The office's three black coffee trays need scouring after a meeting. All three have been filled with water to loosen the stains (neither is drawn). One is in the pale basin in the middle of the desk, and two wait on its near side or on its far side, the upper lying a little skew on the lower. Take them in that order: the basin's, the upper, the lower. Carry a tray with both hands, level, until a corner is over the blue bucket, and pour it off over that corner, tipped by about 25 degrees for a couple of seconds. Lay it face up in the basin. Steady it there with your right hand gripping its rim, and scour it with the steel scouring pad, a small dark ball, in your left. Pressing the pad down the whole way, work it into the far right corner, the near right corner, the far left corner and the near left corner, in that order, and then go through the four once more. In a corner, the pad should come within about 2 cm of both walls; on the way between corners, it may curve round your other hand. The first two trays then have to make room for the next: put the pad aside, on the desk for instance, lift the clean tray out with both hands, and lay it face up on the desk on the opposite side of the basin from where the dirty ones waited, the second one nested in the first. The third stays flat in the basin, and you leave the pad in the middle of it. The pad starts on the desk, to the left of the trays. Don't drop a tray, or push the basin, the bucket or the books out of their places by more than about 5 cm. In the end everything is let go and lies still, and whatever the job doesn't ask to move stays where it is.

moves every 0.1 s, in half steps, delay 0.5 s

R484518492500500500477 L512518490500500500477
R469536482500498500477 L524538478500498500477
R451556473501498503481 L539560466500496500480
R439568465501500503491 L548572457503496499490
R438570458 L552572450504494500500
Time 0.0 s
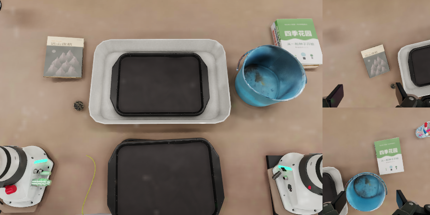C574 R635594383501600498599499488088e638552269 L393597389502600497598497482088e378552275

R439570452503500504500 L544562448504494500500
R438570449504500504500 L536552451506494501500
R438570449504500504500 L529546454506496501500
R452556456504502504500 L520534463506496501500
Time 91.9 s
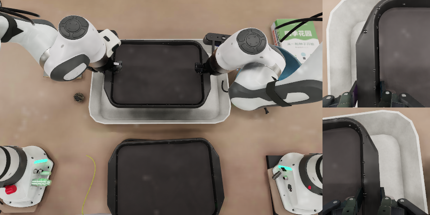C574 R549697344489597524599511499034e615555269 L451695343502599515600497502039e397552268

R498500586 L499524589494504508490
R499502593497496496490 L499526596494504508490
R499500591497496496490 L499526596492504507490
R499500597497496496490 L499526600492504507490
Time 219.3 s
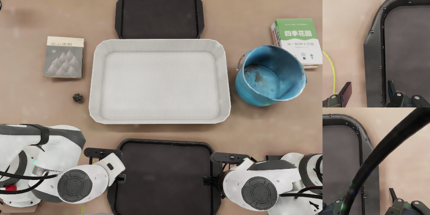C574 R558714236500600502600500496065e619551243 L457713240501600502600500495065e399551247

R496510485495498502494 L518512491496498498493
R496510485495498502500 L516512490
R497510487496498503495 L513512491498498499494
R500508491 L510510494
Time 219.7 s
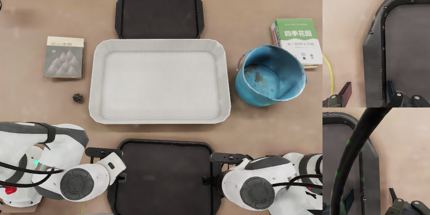C574 R558715237500600502600500495064e615551246 L457715240500600502600500496065e402552248

R501506494497500501495 L506508496500500500494
R500502496 L503504499
R499500497500500500460 L500500500500500500460
R498498499500500500460 L499496502500500500460
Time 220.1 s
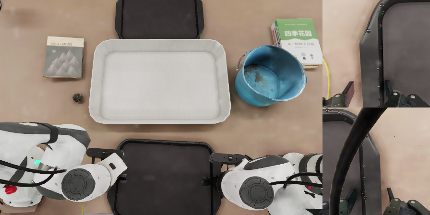C574 R557716236500600501600500495057e614552246 L458715239501600501600499496057e403552248

R499498502500500500460 L499496502500500500460
R501498503500500500462 L496496503500500500460
R501498503500500500462 L495496502500500500461
R501498503500500500462 L495496502500500500461
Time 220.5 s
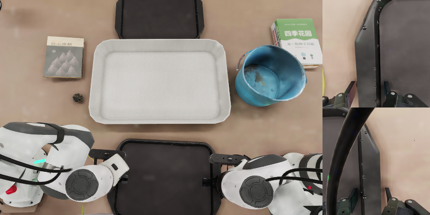C574 R557717235499600500600501496052e612553248 L459717239501600501600499496052e406553249

L495496502
L495496502
L495496502
L496496503
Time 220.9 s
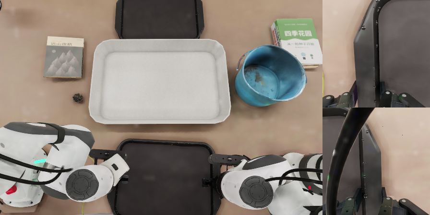C574 R557717234499600499600501496038e612553248 L460717239501600500600499496040e406553249

L496496503
L496496503
L497496501
R504498502 L497498501
R504498502
R505498503
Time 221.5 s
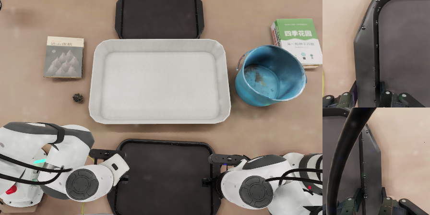C574 R557717234499600499600501496038e612553248 L460717239501600500600499497040e406553249

R505498503
R504500504
R504500504
R504500504
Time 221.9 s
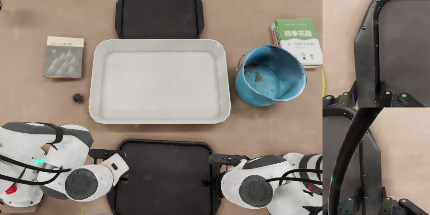C574 R557717234499600499600501496038e612553247 L459717239501600500600499496040e406553249

R504500504
R504500504
R505500503
R505500503
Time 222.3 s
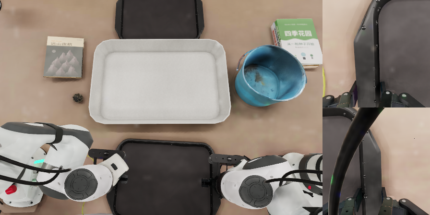C574 R556717234499600499600501495038e612553247 L459717239501600500600499496039e405553249

R505500503
R505500503
R504500500
R504500500
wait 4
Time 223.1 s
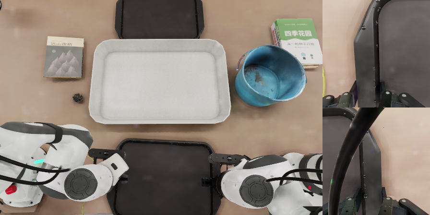C574 R557717235499600499600501496038e612552247 L460716239501600500600499496039e405553249

hold
R503494499 L496496498
R502486501 L497490496
R501478503 L496480498
R500472504 L496472498
R499464506 L495462502
R496458507 L493454505
R496448507 L492446507
R496440503 L491438505
R496430500 L492428503
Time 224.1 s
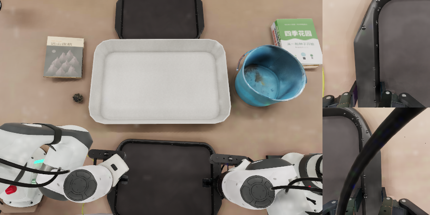C574 R557716234499600499600501496038e614552246 L460716238502600500600498497039e405553248

R496422498 L492422503
R496412498 L493412501
R496404498 L492404498
R496394503 L494396499
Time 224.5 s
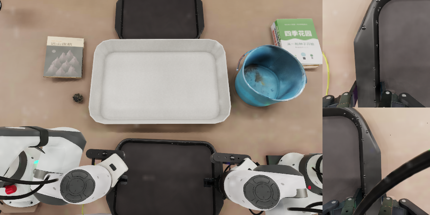C574 R557711235499600499600501497038e622550240 L460711238502600500600498498039e398551246

R499388506496500500490 L495390502499502502490
R502386523496498500490 L498388508497498501490
R506388537493494501490 L503388513496496503490
R510408556493492501490 L508408520495494502490
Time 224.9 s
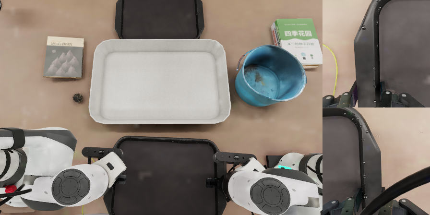C574 R557701236499600501600501497038e639550233 L460700239502600501600498498039e383548242

R514426572494488499490 L511428528495492502490
R513444573496488500490 L512448530496492503490e478506480
R513464582496486498490 L512468535496490504490e504502484
R515476588496486498490 L515482537497490505490
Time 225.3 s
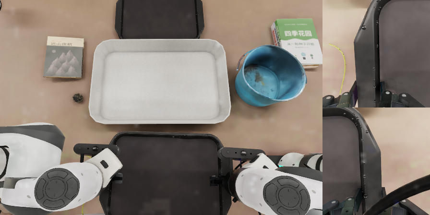C574 R558686239499600503600501498038e657553228 L460686241502600502600498499039e367548240

R516486593495484497490 L517490537496488507490
R512490566495488497490 L513494524496492507490
R515494568495488497490 L516498526496492507490
R516496575495486497490 L520500528496490507490
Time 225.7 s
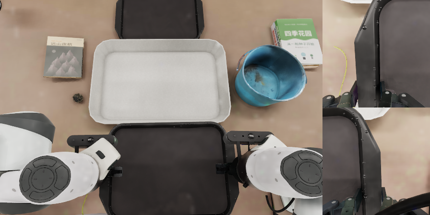C574 R560677248498600502600502502038e667556225 L462676245504600502600496504039e358549239

R517496591496484498490 L523502536496488507490
R516498577495486497490 L519504529498490508490
R515502583497486496490 L519506534498490508490
R514502589497484496490 L520508537498488508490
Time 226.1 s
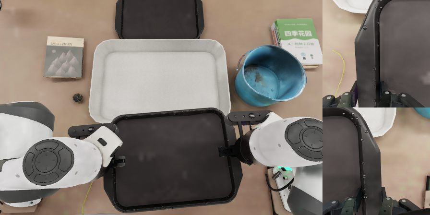C574 R562674261498600502600502509038e667557224 L465673252504600502599495512038e359549237

R514502603497482496490 L523510545498486508490
R510504588497486496490 L517510537498490508490
R512504593497486496490 L521512539498488508490
R512504597497484496490 L523512540498488508490
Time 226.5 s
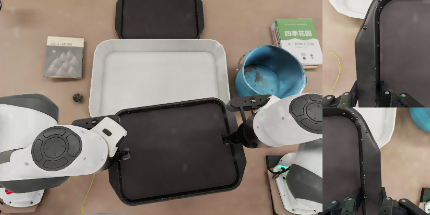C574 R564673270498600501599502514038e667556224 L468672255505600501598495517038e362549238

R515504610497482496490 L526512546500486509490
R511504595497484496490 L523512540498488508490
R511506599497484496490 L524514541498486508490
R512506606499482497490 L527514545498486508490
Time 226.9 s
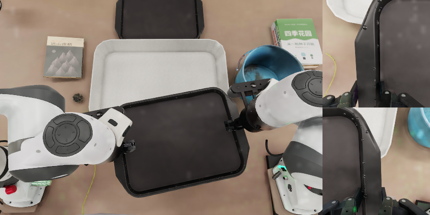C574 R567673281497600501598502521038e663555226 L472672261505600501597495523038e368548239

R515504619500480496490 L531512549498484508490
R512504602500484496490 L525514544498486508490
R512504606500482496490 L529514546498486508490
R514504612500482496490 L532514547498484508490
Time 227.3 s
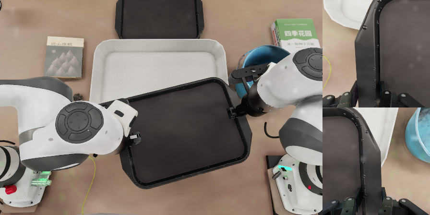C574 R569673292498600500596502527038e658553229 L475672266504600501596496529038e372547241

R515504623501480498490 L538512554499482506490
R512504606501482498490 L532512547499486506490
R512506611501482498490 L533514550498484508490
R514504616501482498490 L539512553498484508490
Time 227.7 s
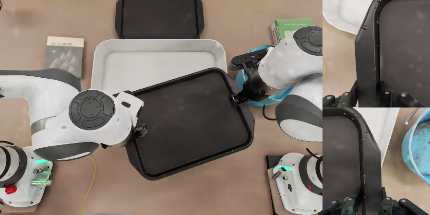C574 R572673303498600499594502533038e653551233 L480672271504600501594496534038e378547244

R517502629504480497490 L543510557499482506490
R512502611504482497490 L535510551498484508490
R513504614504482497490 L539510553498484508490
R515504619503480499490 L542510554498482508490
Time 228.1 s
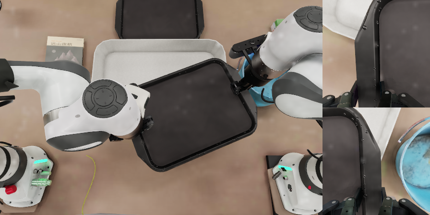C574 R574673314498600499592502539037e648549239 L484672276504600501591496540038e383547247

R517502629503480499490 L549508560496480507490
R518502636503478499490 L554508567496480507490
R520504639503478499490 L556508568496480507490
R517504629503480499490 L552508562496480507490
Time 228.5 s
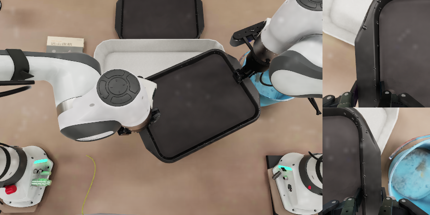C574 R577673325499600498589502545037e644548245 L490673281504600502589496546038e388548250

R517504627503480499490 L555504561497480510490
R518502630502480501490 L558500562497480510490
R516500613502482501490 L550500556497482510490
R514496598503486508490 L545474549497486519490
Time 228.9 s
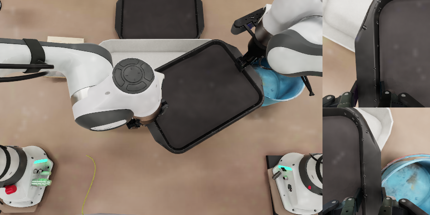C574 R579673338499600498585502552037e639549252 L496673288504600502585496553038e394550254

R511492586503488517490 L539450544497488525490
R508492569504490515490 L531454533497490523490
R509486563505492521490 L531442529498492526490
R510486556506494523490 L531436527499492529490
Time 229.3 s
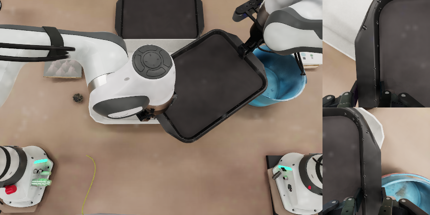C574 R582674351498600499581503559037e634549259 L503672294503600502580496559038e401552259

R508490551506494519490 L526452524499494524490
R511488550508494520490 L531448524498494526490
R514486549509496522490 L535442524500494527490
R513484546509496527490 L538434523500494531490
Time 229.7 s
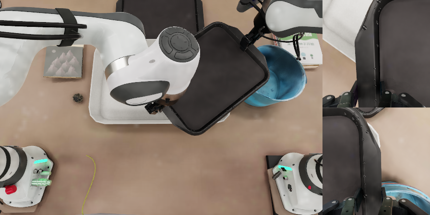C574 R584673358491600497578509562037e632550263 L507665298494600502578503563038e406554262

R516484544509498527490 L540434522500496531490
R520488541511500519490 L536456522500496522490
R522488537510500516490 L537464520499496520490
R520488532509500513490 L534466517498498517490
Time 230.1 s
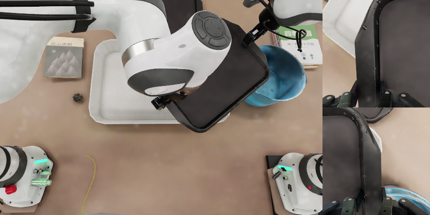C574 R584672359481598496576518563037e633550263 L509656298483599502576512564038e411557263

R516488530509502513490 L528470516498498517490
R516488530508502511490 L528472516497498514490
R517490529508502511490 L528478516497498514490
R516490530509502509490 L525482517498498513490
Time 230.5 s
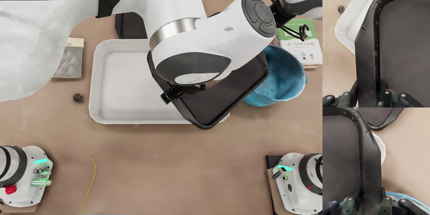C574 R584670361469595496572526564037e634550263 L513646299471596503574520565038e420563266

R516492530510502507490 L523488516497498510490
R517492529508502506490 L521490517497498510490
R515492528508502506490 L519490516497498510490
R513490529508502506490 L518490518497498510490
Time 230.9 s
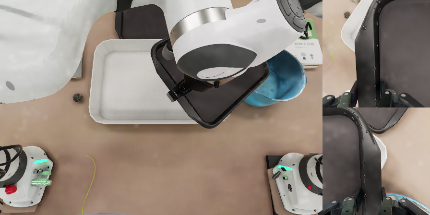C574 R584669361463593496570531564037e634550263 L515641299465594503572525565038e426568267

R514492529508504506490 L516492517498498508490
R514492529507504504490 L513498518497498505490
R513494529507504504490 L511504519
R513494529508504502490 L508506520
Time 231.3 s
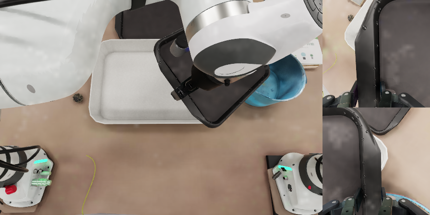C574 R585669362459591496569533565037e635550263 L517638299461592503571528565038e432573268

R509494527508504502490 L504506520
R507494526506504501490 L503506517
R505496522506504501490 L500506513
R501496516 L498504508
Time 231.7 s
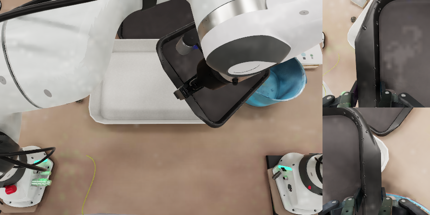C574 R585668362457590496567535565037e635550263 L519635299458591503569530566038e436578268

R499498511 L498504504
R498498508
R497498505 L500500496
R496500503 L498498495
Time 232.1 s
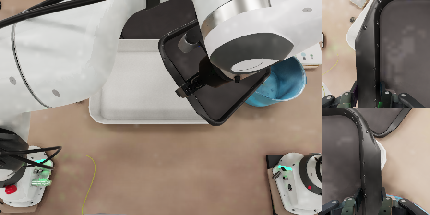C574 R587668363456590498568534565037e636550263 L520636301458591503569530566038e438581269

R496500503 L499498493
L501498494
L501500494
L501500494
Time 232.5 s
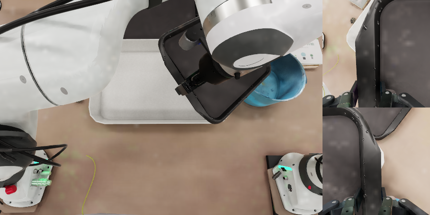C574 R587668365456590500568533565037e636550263 L519636302457590502568531566039e439583270

L501500494
L501500494
L501500494
L501500494
L501500494
L501498494
L502498496
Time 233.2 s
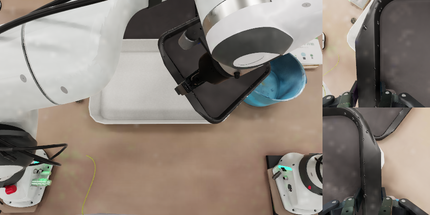C574 R587668365456590500568533565037e636550263 L519636302457590502568531566039e439583270

hold
hold
hold
R504502502
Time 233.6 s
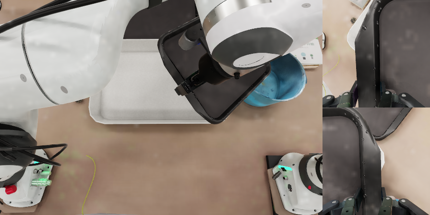C574 R587668365456590500568533565037e636550263 L519637302457590501568532566039e439583270

R504502502
R504502502
R504502502
R504502502
R504502502
R504502502
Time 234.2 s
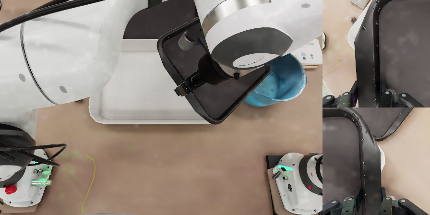C574 R586667365456590500568533565037e636550263 L519636302457590501568532566039e439583270

R504502502
R504502502
R504502500
hold
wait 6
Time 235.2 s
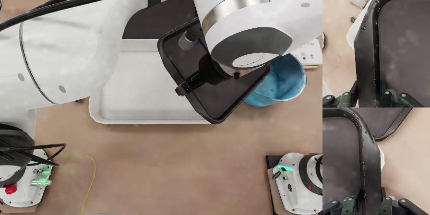C574 R586667365456590500568533565037e635550263 L519636302458591501569532565038e439582270

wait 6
R501502498499500497490 L494504499
R500504500498500495490 L492512498502500496490
R498504499498500490490 L487518498501500494490
R496504500499500488490 L482524500500500491490
R492504498500500487490 L475530501500498491490
R487504498500500487490 L469538500499498488490
R485506499500500482490 L465548498501498485490
R483508498501500480490 L461558498500498482490
R479510498501500476490 L453568499502500479490
R477510497501502476490 L449574499500500478490
